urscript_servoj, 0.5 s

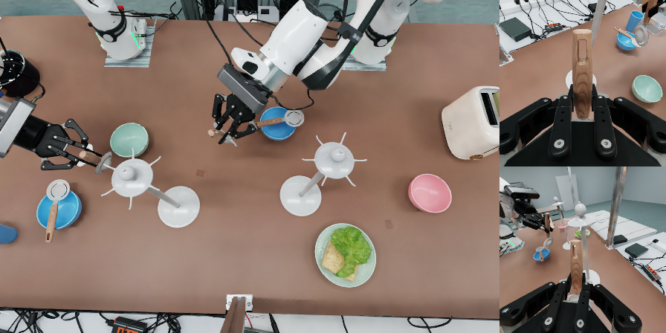R joints -11 7 9 -119 67 121 -106, 616 -359 324, 24 79 -56, 92 -37 -13, 24. L joints -40 21 -9 -113 -15 186 7, 548 -52 321, 52 -60 -61, -66 -73 15, 24. Camera 836 31 931, -32 0 -95, -2 100 0
servoj([-0.1852, 0.1157, 0.1656, -2.0721, 1.1639, 2.1205, -1.8455]) # right
rq_move(187) # right
servoj([-0.6938, 0.3701, -0.1563, -1.9652, -0.2586, 3.2491, 0.1142]) # left
rq_move(186) # left

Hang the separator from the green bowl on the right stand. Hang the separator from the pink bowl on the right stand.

servoj([-0.1791, 0.1512, 0.1973, -2.0487, 1.2677, 2.1554, -1.9814]) # right
rq_move(255) # right
servoj([-0.8715, 0.5978, 0.0281, -1.6711, -0.1960, 3.2999, 0.1229]) # left
rq_move(255) # left
